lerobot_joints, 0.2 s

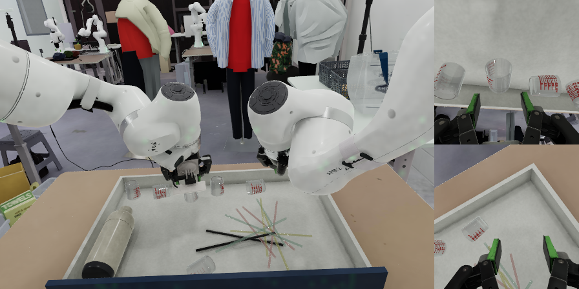R joints 54 -1 -26 -131 -54 142 94, 562 -208 136, 55 -26 -79, -42 -91 0, 55. L joints -9 23 -24 -106 40 139 110, 623 77 82, 40 8 -91, -21 98 0, 54. Camera -97 -48 556, 89 4 -45, 1 -100 -7
{"right_j1.pos": 53.5, "right_j2.pos": -1.0, "right_j3.pos": -26.0, "right_j4.pos": -130.7, "right_j5.pos": -53.5, "right_j6.pos": 141.9, "right_j7.pos": 93.7, "right_grip.pos": 68, "left_j1.pos": -9.0, "left_j2.pos": 22.9, "left_j3.pos": -24.0, "left_j4.pos": -105.7, "left_j5.pos": 39.8, "left_j6.pos": 138.8, "left_j7.pos": 110.0, "left_grip.pos": 67}

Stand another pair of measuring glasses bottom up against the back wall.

{"right_j1.pos": 53.4, "right_j2.pos": -0.9, "right_j3.pos": -26.1, "right_j4.pos": -130.5, "right_j5.pos": -53.7, "right_j6.pos": 142.0, "right_j7.pos": 93.6, "right_grip.pos": 68, "left_j1.pos": -9.2, "left_j2.pos": 23.7, "left_j3.pos": -23.7, "left_j4.pos": -105.8, "left_j5.pos": 40.6, "left_j6.pos": 139.6, "left_j7.pos": 109.6, "left_grip.pos": 67}
